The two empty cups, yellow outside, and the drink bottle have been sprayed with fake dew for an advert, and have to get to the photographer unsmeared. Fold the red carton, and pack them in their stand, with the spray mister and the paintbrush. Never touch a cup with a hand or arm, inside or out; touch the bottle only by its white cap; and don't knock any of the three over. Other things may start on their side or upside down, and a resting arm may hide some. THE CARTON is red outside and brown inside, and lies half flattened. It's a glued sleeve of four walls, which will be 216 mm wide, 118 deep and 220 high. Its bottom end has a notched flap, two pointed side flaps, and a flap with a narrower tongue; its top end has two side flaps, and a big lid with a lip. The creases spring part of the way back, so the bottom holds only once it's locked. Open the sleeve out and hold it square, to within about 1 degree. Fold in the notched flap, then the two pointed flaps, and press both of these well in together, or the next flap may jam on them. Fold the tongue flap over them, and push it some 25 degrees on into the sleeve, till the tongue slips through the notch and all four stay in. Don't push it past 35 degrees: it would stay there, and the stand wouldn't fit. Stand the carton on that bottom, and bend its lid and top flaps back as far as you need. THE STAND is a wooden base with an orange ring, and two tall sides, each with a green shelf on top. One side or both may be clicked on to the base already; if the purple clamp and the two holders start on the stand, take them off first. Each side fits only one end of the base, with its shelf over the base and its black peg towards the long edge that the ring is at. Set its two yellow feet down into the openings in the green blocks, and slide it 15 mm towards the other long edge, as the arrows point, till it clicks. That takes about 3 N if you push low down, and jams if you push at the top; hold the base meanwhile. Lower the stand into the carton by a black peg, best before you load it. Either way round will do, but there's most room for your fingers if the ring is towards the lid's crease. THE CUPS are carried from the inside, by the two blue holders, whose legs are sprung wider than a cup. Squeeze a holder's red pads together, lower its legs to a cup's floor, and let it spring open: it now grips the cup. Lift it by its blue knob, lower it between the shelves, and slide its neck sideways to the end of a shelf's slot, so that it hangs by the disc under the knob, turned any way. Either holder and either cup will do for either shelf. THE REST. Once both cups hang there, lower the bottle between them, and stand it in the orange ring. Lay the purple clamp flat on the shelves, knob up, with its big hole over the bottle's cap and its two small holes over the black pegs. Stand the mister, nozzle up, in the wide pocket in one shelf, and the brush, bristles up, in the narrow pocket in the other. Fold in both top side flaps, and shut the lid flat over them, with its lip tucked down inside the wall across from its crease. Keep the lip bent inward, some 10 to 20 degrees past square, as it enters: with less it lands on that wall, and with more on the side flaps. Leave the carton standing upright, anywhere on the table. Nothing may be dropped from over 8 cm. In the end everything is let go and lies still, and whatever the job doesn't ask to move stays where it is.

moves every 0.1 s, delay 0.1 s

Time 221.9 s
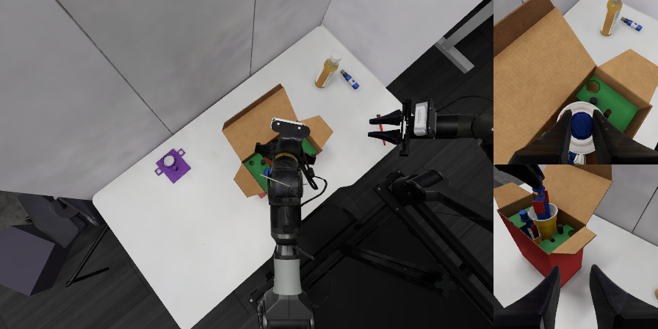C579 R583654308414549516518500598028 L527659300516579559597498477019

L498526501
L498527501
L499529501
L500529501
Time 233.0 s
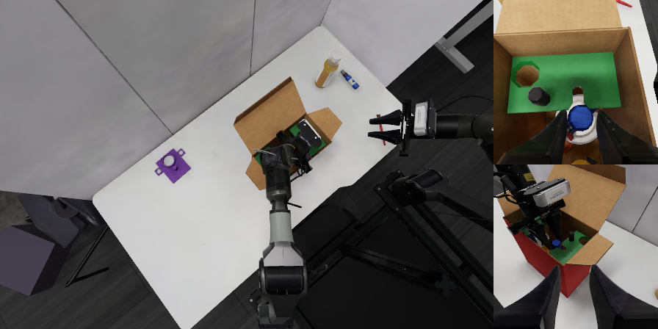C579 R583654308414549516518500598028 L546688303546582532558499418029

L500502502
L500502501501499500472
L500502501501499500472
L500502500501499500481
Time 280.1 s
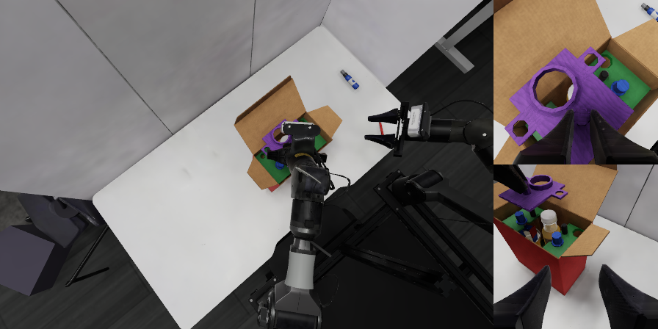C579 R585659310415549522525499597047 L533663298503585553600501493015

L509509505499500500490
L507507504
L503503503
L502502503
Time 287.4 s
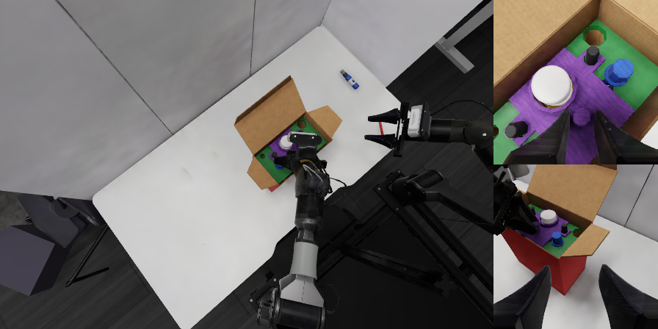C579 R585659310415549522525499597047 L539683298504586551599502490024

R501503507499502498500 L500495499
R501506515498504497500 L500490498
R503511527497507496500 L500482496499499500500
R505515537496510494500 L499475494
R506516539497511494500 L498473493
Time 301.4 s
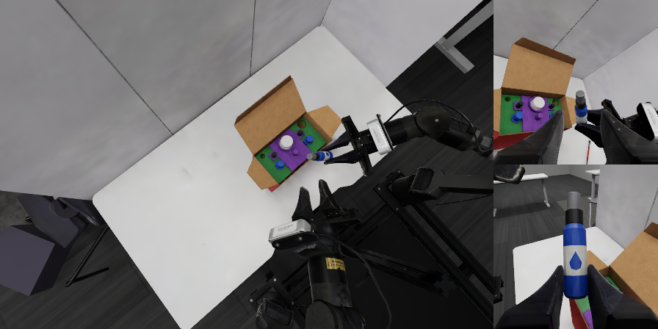C579 R546641284407524471472505596022 L534619265503538592570433526036

R499493491500498503490
R499493491500498503490
R499493491500498503490
R499493491501498503490
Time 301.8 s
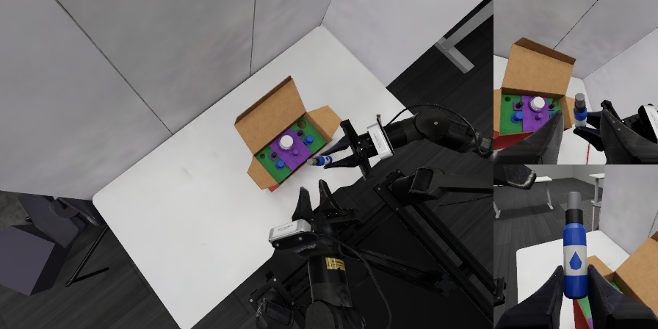C579 R546640282408523469469504595022 L534619265503538592569433526036

R499494493501498503490
R500495496
R500496498
R501496499
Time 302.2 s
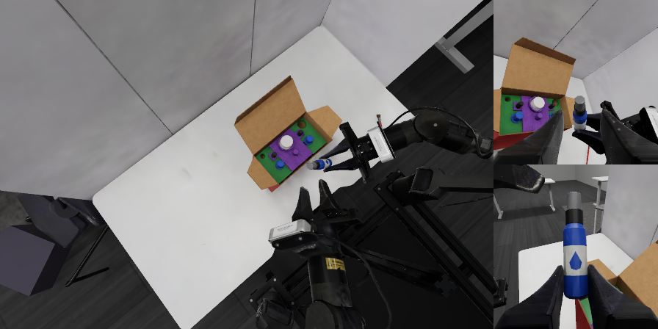C579 R545639280408521468468503595022 L534619265503538592569433526036

R501497499
R501497499
R501497499
R501498499
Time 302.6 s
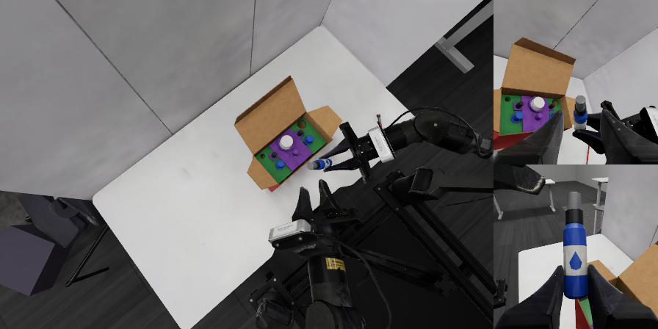C579 R545639280408521468468503595022 L534619265503538592569433526036

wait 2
L500502503
L501504506
L501507513
L502511518500499500500
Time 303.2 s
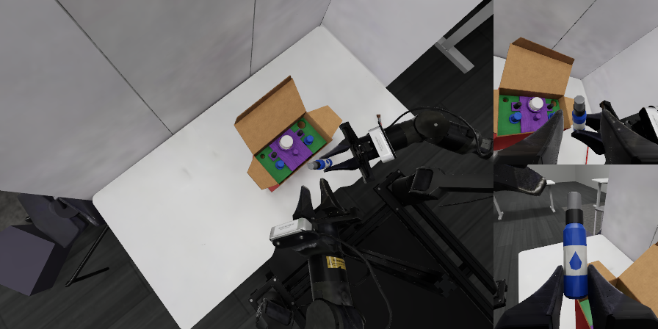C579 R545639280408520468468503595022 L534619266503538593570433525036

L501510515
L501511514
L499510513500498500500
L498510513
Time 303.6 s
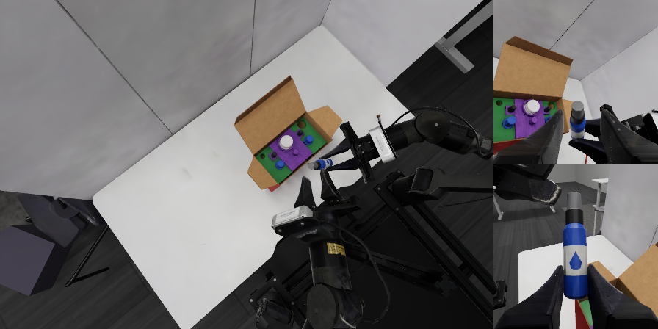C579 R545638280408520468468503595022 L535620271503537593569432525036

L498509510
L498508509
L498507508
L497507509
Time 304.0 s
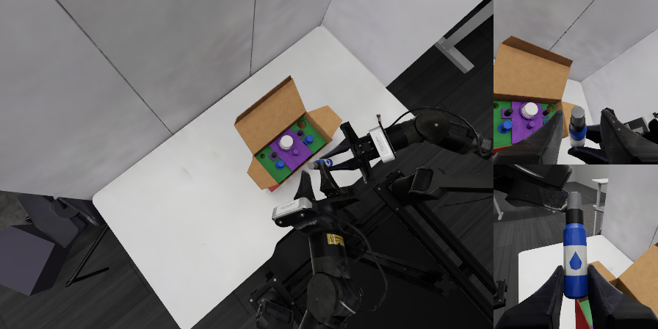C579 R545638280407520468468503595022 L536622275502536593569432525036

L497506507
L498505506
L498505505
L498504504
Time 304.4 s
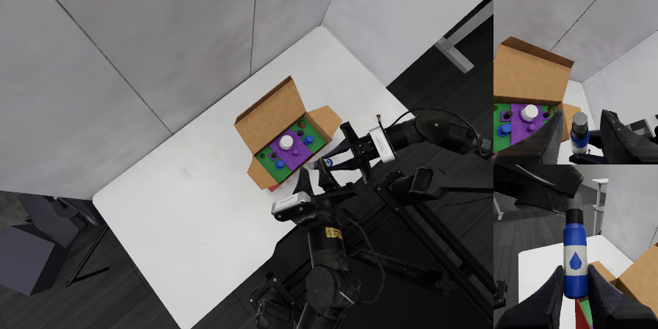C579 R545638280407520468468503595022 L535624277502537593570433525036

L499503502
L499503501
L499502500
L499502500
L499502500
L499502500500500500464
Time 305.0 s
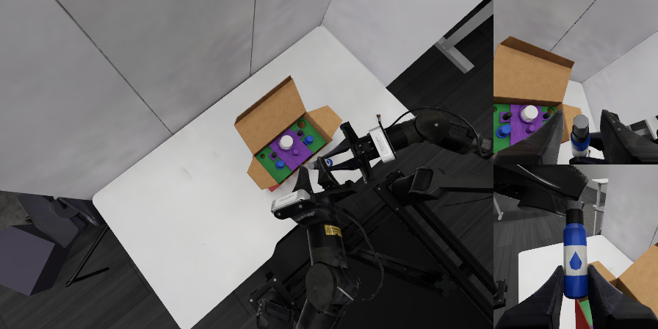C579 R545638280407520468468503595022 L535624278502537593569433525036

L499502500500500500464
L499502500500500500480
L500502500499500500487
L500502499499500500487
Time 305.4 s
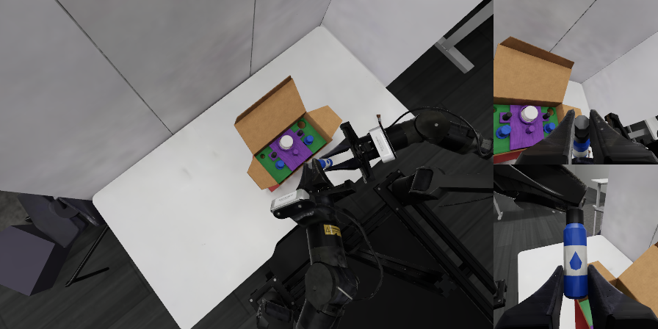C579 R545638280407520468468502595022 L535624278502536593569432525013

L500502499499500500488
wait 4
R500500500500500500516
R500500500500500500516
R500500500500500500513
hold
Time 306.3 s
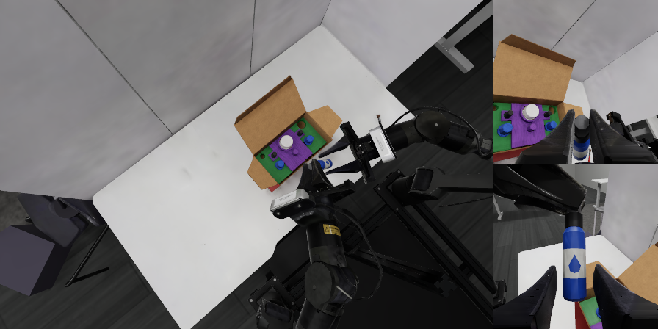C579 R545638280407520468468502595036 L535625278502538593569433526013

L499497500
L500497500
L500497500
R503499502 L500498500
R507498503 L499498501
R516497506 L499498500
R522497507 L500498500
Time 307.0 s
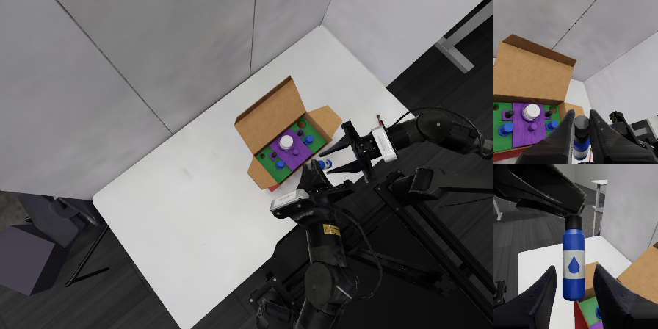C579 R546637280407519468468502595037 L535625278502538593569433526013

R519500505 L500498500
R517501503 L500498500
R515503504
R514503504
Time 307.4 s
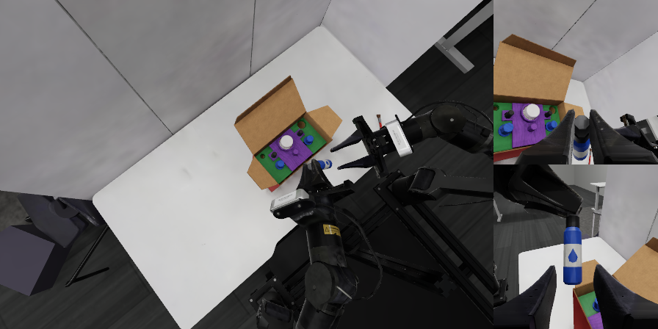C579 R552635282407518469468501595037 L535625278502538593569433526013

R513503502
R511503502
R508504501
R508504501
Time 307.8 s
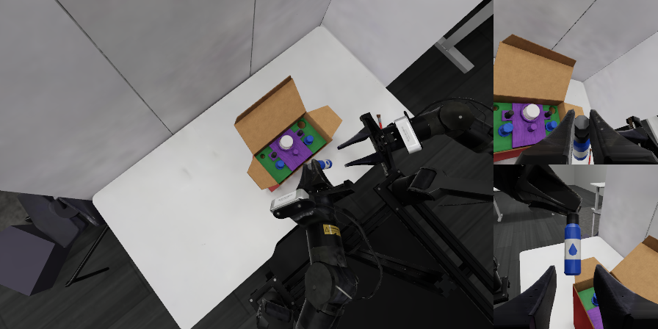C579 R556634284407518468468501595037 L535625278502538593569433526013

R509504501
R509504502
R506504501
R504505500
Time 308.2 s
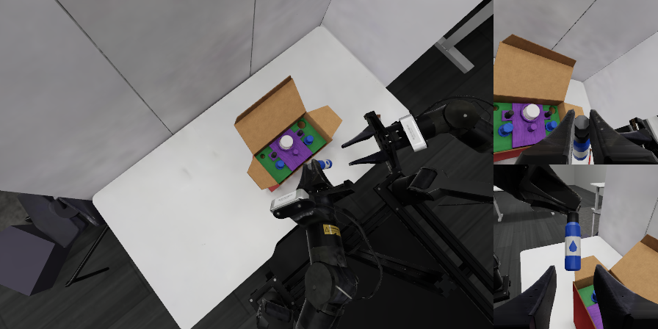C579 R558634285407518468468501595037 L535625278502538593569433526013

R502505499
R502505499
R502505500
R502505499
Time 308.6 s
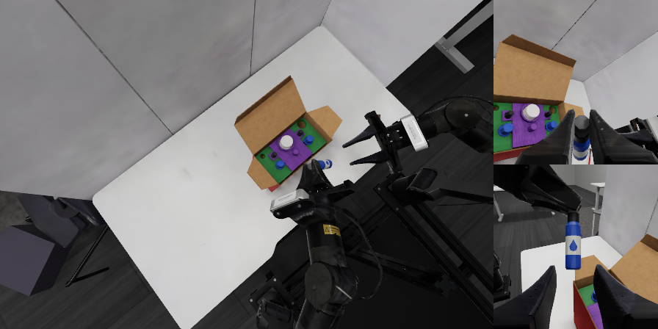C579 R559634285407518468468501595037 L535625278502538593569433526013

R501504500
R501503500
hold
hold
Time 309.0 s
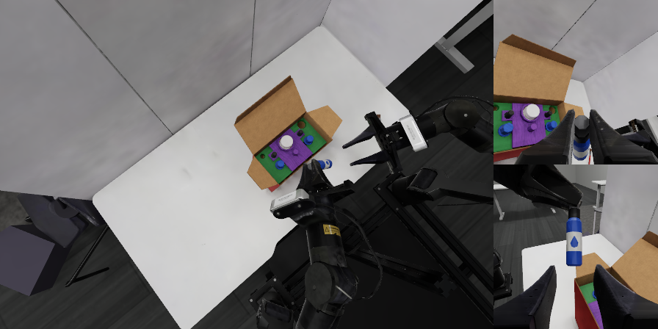C579 R559635284407520468467502595037 L535625278502538593569433526013

hold
hold
R499502505500503499500 L501500507500500502490
R499504510500505499500 L502501514499500505490
R499510520499511500500 L504504527497499510490
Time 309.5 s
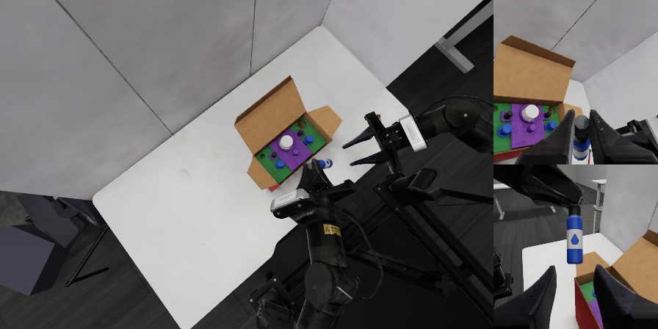C579 R559636285407520468468503595037 L535624278502537593569433526013

R498514528499515500500 L506509537495499515490
R498512528500514500500 L504512533494499515490
R500511530501515501500 L505516533493499515490
R502512531501516501500 L506517535492499516490
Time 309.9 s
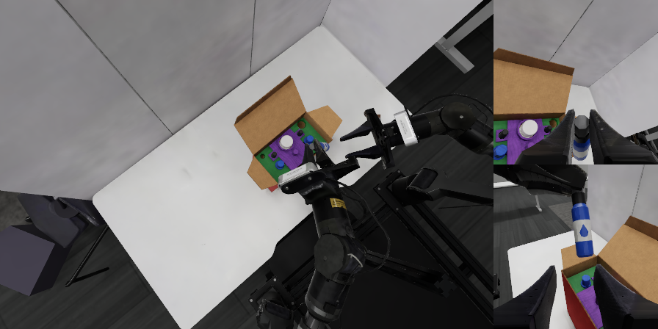C579 R559641291405522479480505598037 L536625290496539592577442528013

R502513532501516501500 L506518535492499516490
R504514533501516500500 L507522535492499517490
R507516533501517499500 L507524535492499518490
R508516531501516499500 L507524533492499517490
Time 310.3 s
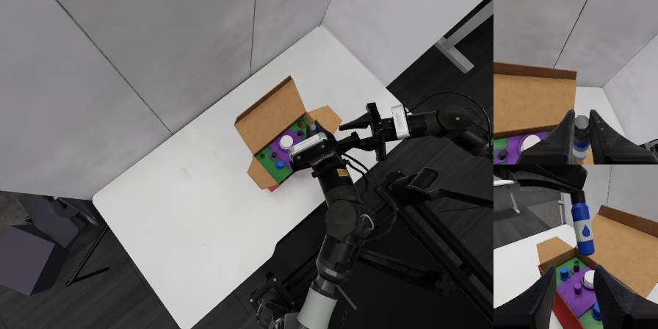C579 R560646299403523493494505600037 L538629301489543590583455532013

R510517531502517498500 L506526532492498517490
R511518532502517498500 L506528531492498517490
R512518531502516497500 L506529529492498517490
R515520531502517497500 L506531527492498517490
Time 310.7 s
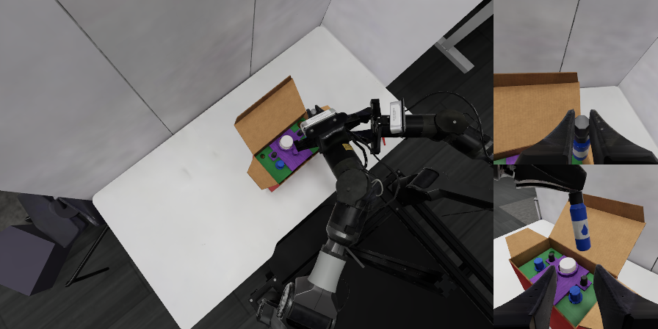C579 R564653310404526512514505599037 L541638314480546586590474535013

R517520529501516496500 L506531524492498516490
R517518526501515496500 L505528520493498514490
R511511518501510498500 L502519511495499510490
R510509515502508498500 L501513505496499507490
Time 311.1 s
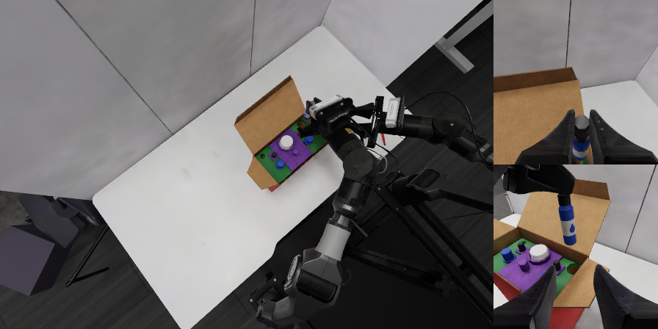C579 R569660318409531527530504595037 L544647323472548583592490537013

R509508514502508498500 L500508502497499506490
R510508513501508498500 L500507501497499505490
R509507512501507498500 L501508501497499505490
R508506511501506499500 L501508500497499504490
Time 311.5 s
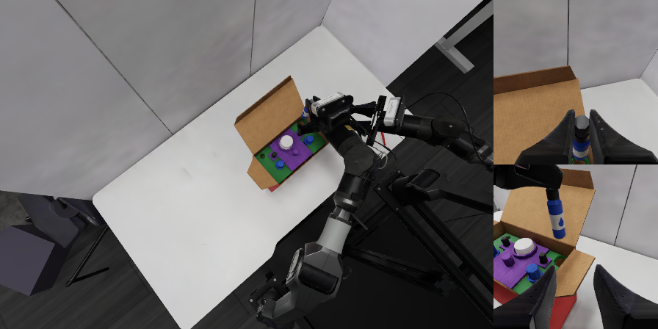C579 R572663321412533533536503593037 L544649325470548583593494537013

R507505509501505499500 L501508500497499504490
R506504509502505499500 L501506498497499503490
R506504509502505498500 L500505497497499503490
R507504509501505498500 L500504497498499502490
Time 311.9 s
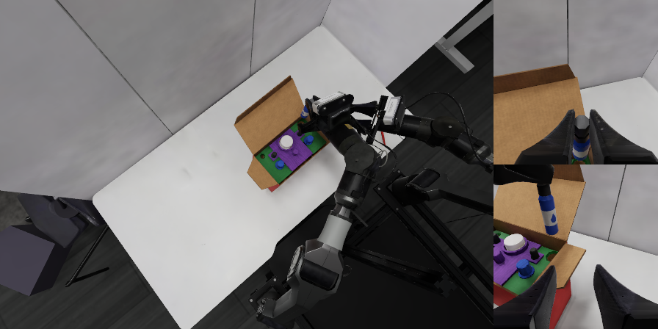C579 R574666323414534537540503591037 L544650326468548582593496538014

R505502507501504499500 L500504497498499502490
R504501504501503499500 L500504497
R502501503 L500504497498499502490
R501500503 L500504498
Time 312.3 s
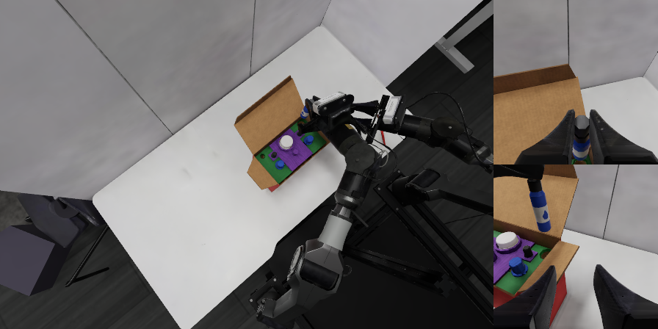C579 R576667324415535540543501590037 L544650326468548582592497538014

R501500503 L500503498
R501500502 L500503499
hold
hold
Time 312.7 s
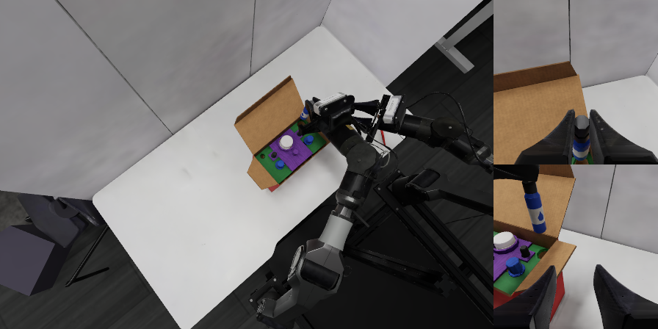C579 R576667325416535542545501589037 L544651325467548581592499539014

hold
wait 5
L501501500
L502502499
L504506498499500499490
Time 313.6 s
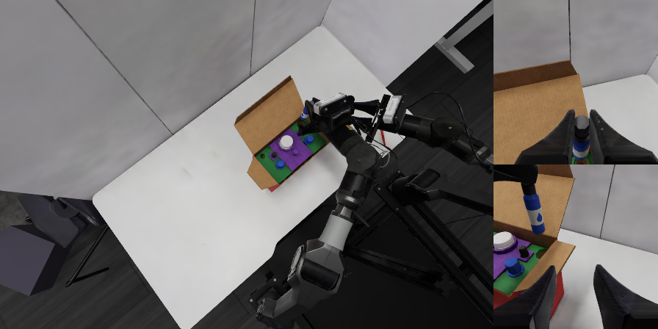C579 R576667325416535542545501589037 L544651325466549581592500539014

L505510497
L505512498
L504512499
L503505500503501497490
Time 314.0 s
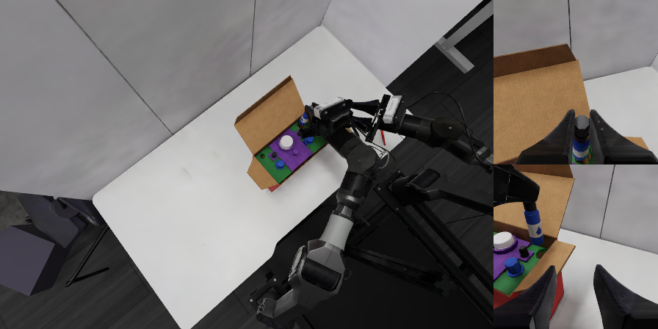C579 R576667325416535542545501589037 L545657324465551579592502539014

L502501501504501497490
L502499501504501498490
L501499501503501498490
L501499501503501498490
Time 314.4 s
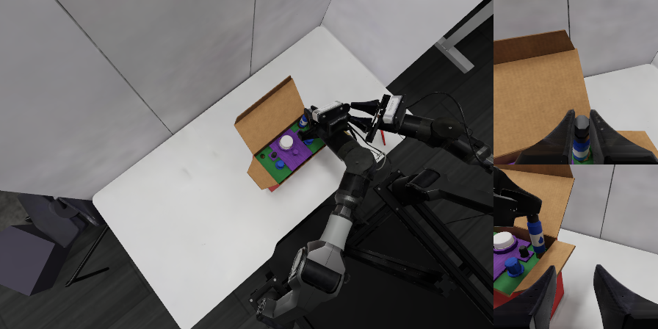C579 R576667325416535542545501589037 L545661324466551579592501539014

L501497501503501498490
L501496501503501498490
L501496501503501498490
L500495501503501498490
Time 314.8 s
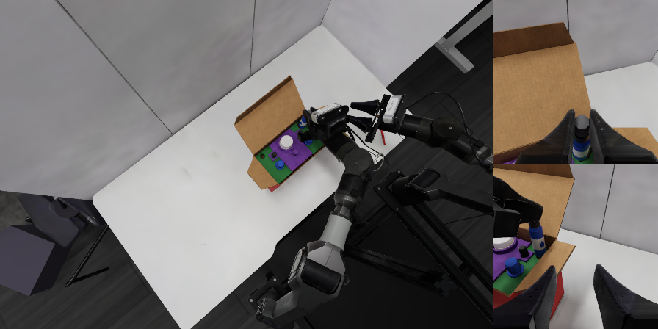C579 R576667325416535542545501589037 L546664324466551579592501539014

L500494501503501498490
L500492501503500498490
L500491501
L500491501
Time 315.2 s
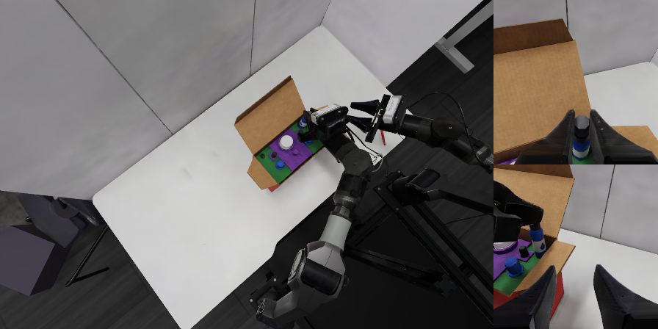C579 R576667325416535542545501589037 L546664324467551579592501538014

L500491501
L500492501
L500493501
L500495501
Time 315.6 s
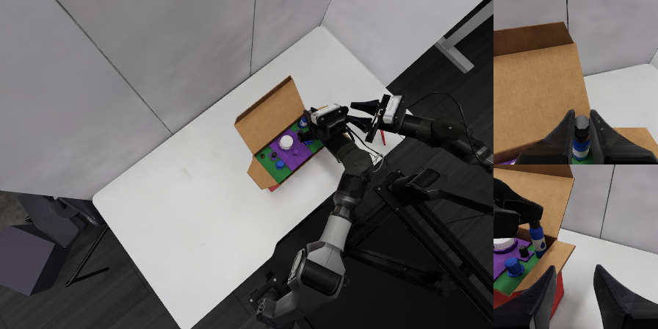C579 R576667325416535542545501589037 L546663324467550580592499539014

L499497501
hold
hold
hold
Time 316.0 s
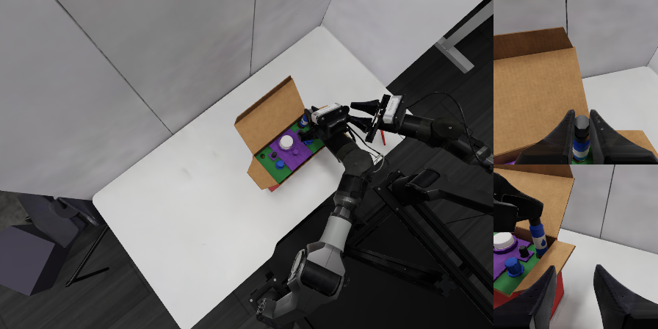C579 R576667325416535542545501589037 L546662324467549581592498538014

hold
L498503500500500501490
L498505500
L498509500
L499512499
L500511499
L499510499
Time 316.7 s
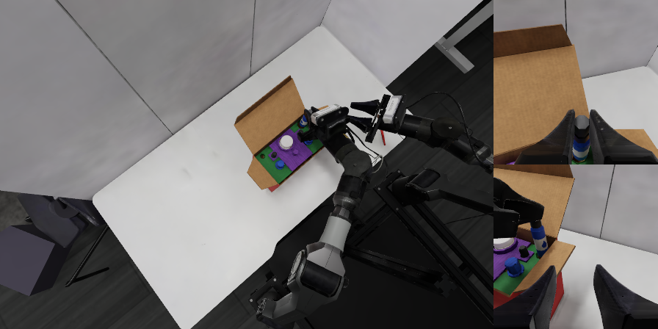C579 R576667325416535542545501589037 L546664324468549581593498538014

L499511500
L499510499
L499510499
L499511499
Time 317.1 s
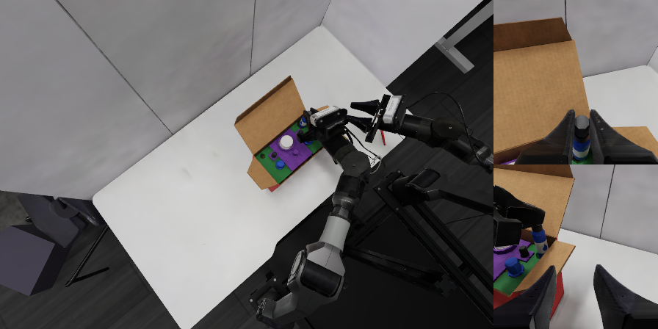C579 R576667325416535542545501589037 L546665324468548581593498538014

L499509499
L499507499
L500506499
L500505499
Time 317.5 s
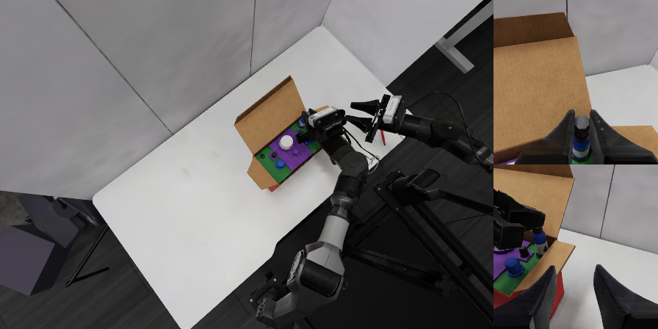C579 R576667325416535542545501589037 L545667324467548581592498538014

L500504499
L500503500
L500502500
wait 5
L500504500
L500506500
L500512500
